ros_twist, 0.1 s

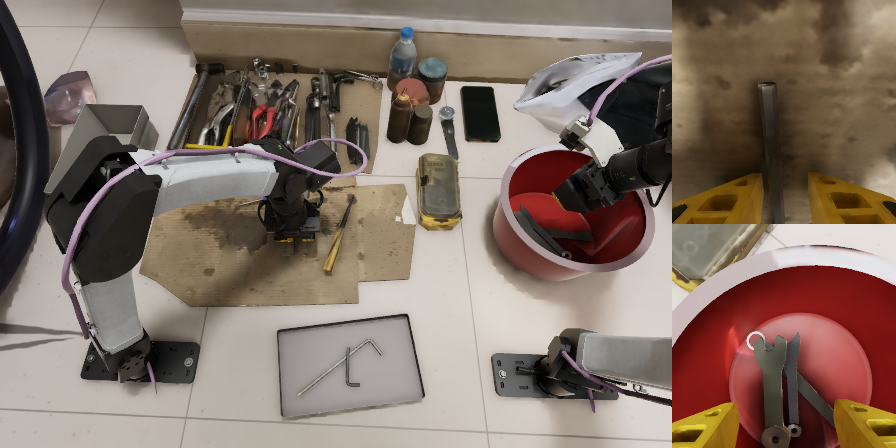R 281 -371 173, 33 28 -90, 65 -76 0, 49. L 249 100 16, 1 -1 -100, 7 -100 1, 22. Camera -83 -6 722, 46 4 -89, 4 -100 -2

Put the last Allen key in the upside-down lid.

right_twist: {linear: {x: 0.000, y: 0.000, z: 0.000}, angular: {x: 0.00, y: -0.04, z: 0.00}}
right_gripper: {position: 0.050}
left_twist: {linear: {x: 0.000, y: 0.000, z: 0.000}, angular: {x: 0.00, y: 0.00, z: 0.00}}
left_gripper: {position: 0.023}
